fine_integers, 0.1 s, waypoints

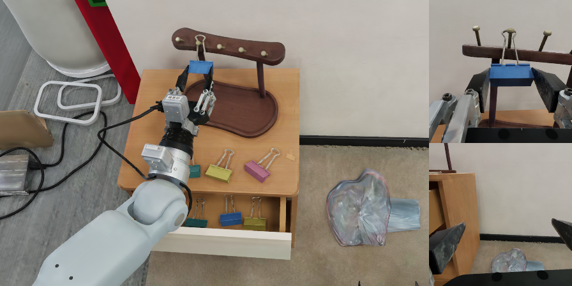R 494 -234 398, 100 -1 -3, -1 -100 6, 101. L 868 126 598, 97 -20 11, -21 -97 9, 50. Camera 301 -27 1285, 49 14 -86, 5 -99 -13
49358,-23358,39772,22180,622,21538,10140,86827,12568,59850,19592,-1059,21616,4981

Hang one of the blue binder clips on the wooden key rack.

49358,-23358,39772,22180,622,21538,10140,86342,12527,58953,19587,-1039,21558,3576
